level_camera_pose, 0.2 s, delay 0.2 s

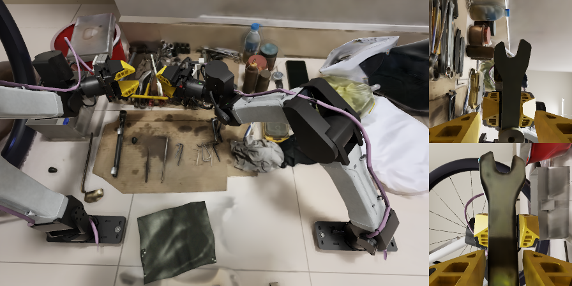R -161 434 430, -95 -5 30, -7 100 -5, 29. L -247 434 442, 89 12 43, 9 -99 8, 43. Camera 617, -1 89 46, 100 1 0
R460609358405495530493600495029 L438608361589512543509401508043

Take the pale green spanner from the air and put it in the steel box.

R460609358405495530493600495000 L439605360591509541508400504044
